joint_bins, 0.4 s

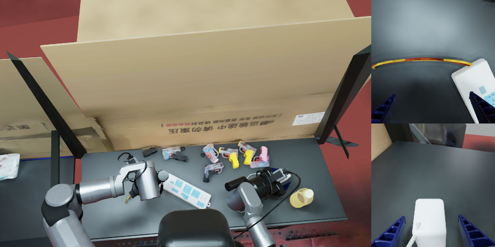R joints -9 -17 16 -85 48 79 7, 358 -455 38, 36 -83 -42, -92 -40 0, 62. L joints -66 50 -69 -114 57 90 -23, 345 142 117, 21 14 -97, 53 -85 0, 88. Camera 55 -11 1365, 41 -2 -91, -6 -100 -1

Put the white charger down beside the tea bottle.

142 125 140 68 122 162 99 155 128 128 128 128 128 128 128 218
